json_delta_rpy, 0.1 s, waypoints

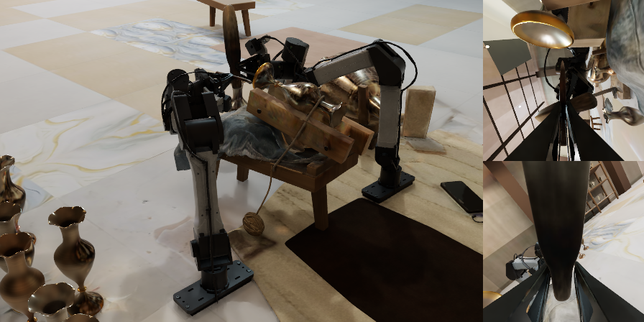R 370 -35 383, 30 94 17, 80 -15 -59, 37. L 327 34 379, -13 -97 18, 17 -20 -96, 9. Camera -745 899 851, 67 -57 -47, -65 -76 0

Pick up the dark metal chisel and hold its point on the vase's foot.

{"right": {"position": {"x": 0.1, "y": 0.1, "z": -0.1}, "rotation": {"roll": 0.1, "pitch": -0.2, "yaw": 0.0}, "grip": 0.00}, "left": {"position": {"x": -8.5, "y": 7.7, "z": 21.2}, "rotation": {"roll": -3.0, "pitch": -3.5, "yaw": 2.1}, "grip": 0.00}}
